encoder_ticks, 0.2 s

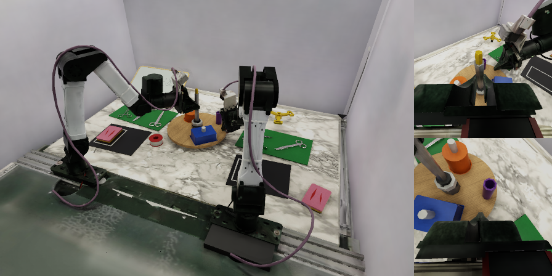R joints 17 110 53 22 -32 -23, 415 -96 46, 50 71 -50, 82 -56 3, 0. L joints -33 103 42 55 10 0, 395 20 141, 73 -67 -10, -68 -74 2, 16. Camera -473 -370 673, 75 29 -59, 37 -93 0
2242,3304,2651,2296,1682,1789,0,1675,3216,2524,2676,2166,2049,16

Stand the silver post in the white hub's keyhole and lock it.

2243,3307,2648,2273,1689,1792,0,1740,3239,2557,2627,2438,2108,0
